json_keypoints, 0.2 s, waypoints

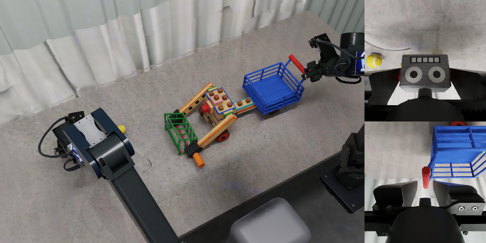R 335 -415 193, 70 -7 -71, 10 99 1, 30. L 537 302 63, 66 -20 -73, 29 96 0, 76. Camera -169 354 1037, 51 -29 -81, -51 -86 -1
{"right": {"points": [251.0, -406.5, 278.3, 332.5, -439.5, 192.8, 337.6, -389.5, 193.1]}, "left": {"points": [458.7, 326.2, 150.9, 551.5, 348.2, 63.7, 523.3, 256.6, 63.3]}}

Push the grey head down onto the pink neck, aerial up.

{"right": {"points": [251.2, -405.6, 277.9, 333.1, -440.0, 193.3, 338.2, -389.3, 193.0]}, "left": {"points": [476.7, 278.6, 170.7, 560.7, 263.1, 82.0, 533.5, 215.1, 81.8]}}
